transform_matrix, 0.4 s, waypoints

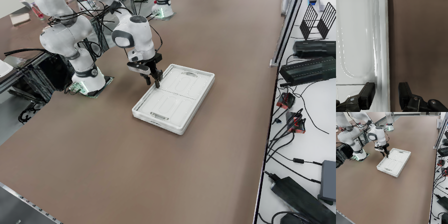R 388 76 53, 0 0 -100, -100 8 0, 38. Camera 880 -605 744, -35 56 -75, 90 41 -12
matrix: -0.084 -0.996 -0.002 0.388 -0.996 0.084 -0.004 0.076 0.005 0.001 -1.000 0.053; gripper: 0.038

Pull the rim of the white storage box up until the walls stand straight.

matrix: -0.083 -0.997 -0.001 0.390 -0.997 0.083 -0.004 0.076 0.004 0.001 -1.000 0.050; gripper: 0.000
